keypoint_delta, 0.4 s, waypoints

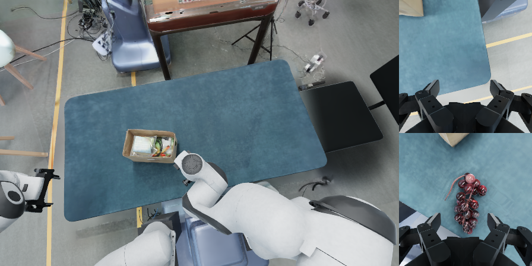R -23 930 87, 1 100 0, 68 0 73, 78. L -554 735 8, 0 100 -4, -3 -4 -100, 85. Camera 1022, 0 95 31, 100 0 0

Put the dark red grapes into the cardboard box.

R507555502500499505495500497 L500500500500500495500500504
